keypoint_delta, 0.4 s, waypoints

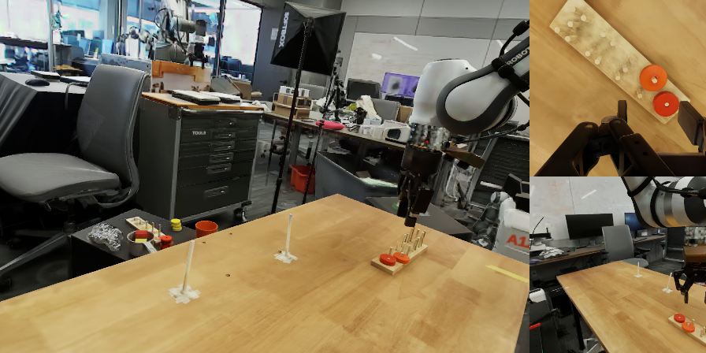R 367 272 727, 2 100 0, -6 1 -100, 48. Camera 385, 4 29 96, 99 -14 0

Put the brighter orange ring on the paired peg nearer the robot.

R510475485498501533493500464
